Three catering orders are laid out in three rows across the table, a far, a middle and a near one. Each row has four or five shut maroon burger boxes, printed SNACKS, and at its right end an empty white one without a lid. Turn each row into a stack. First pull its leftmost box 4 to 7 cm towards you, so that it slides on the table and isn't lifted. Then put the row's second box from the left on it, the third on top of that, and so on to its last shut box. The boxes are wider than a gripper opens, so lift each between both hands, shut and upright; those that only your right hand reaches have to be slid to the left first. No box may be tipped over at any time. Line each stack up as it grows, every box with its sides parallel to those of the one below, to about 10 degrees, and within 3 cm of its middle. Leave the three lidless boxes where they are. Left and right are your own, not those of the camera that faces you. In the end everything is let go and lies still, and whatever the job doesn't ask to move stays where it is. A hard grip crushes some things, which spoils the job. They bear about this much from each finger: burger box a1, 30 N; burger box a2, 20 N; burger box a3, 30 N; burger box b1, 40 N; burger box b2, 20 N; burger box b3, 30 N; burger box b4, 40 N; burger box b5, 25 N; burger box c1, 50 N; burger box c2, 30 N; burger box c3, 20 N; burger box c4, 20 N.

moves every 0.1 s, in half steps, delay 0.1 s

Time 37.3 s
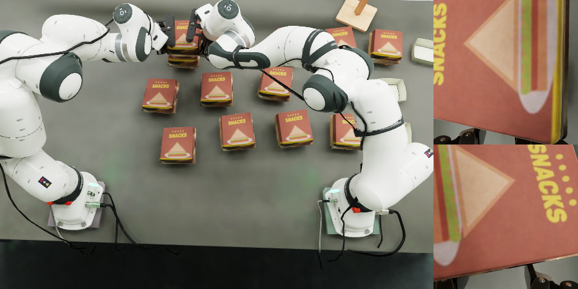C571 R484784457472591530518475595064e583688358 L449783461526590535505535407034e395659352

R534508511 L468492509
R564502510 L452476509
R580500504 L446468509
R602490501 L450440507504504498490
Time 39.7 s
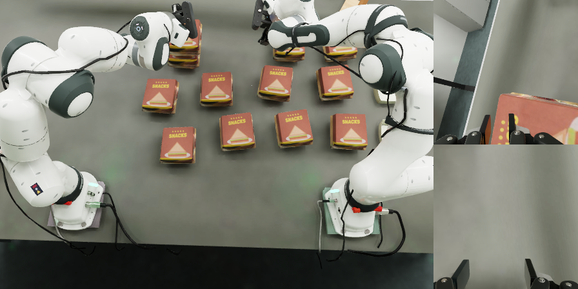C571 R549781470475592528516475595064e615667360 L475757467535567565522562425024e405660344

R604504487496494498500 L578502562532490493500
R590504486 L566502556526492495500
R594502485 L561512548520492499500
R596502485 L557520542514492502500
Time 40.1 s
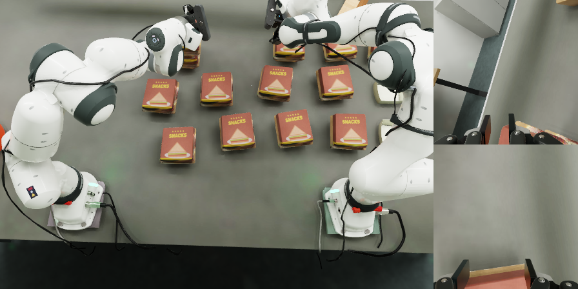C571 R561781470475593528515476596064e621665359 L486757471535559573527568432024e416668343

R604502487 L557524540512492504500
R590502488 L547522537510494506500
R592504487498496498500 L543532529500496512500
R594504485 L535544521492496516500
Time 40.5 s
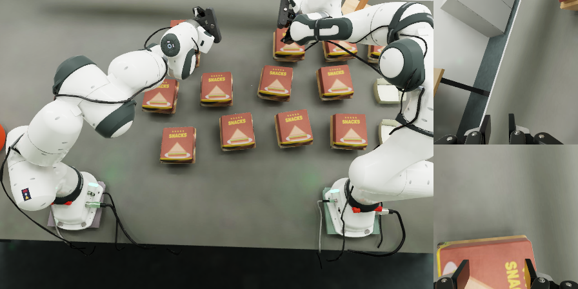C571 R573781471475593527515476596064e626664358 L494760472533557575529570435024e426677339

R602504485496496498500 L532550517487496520500
R588502486 L526538517490498516500
R592502485496496500500 L528544513488498518500
R590502484496494500500 L528554511487498520500
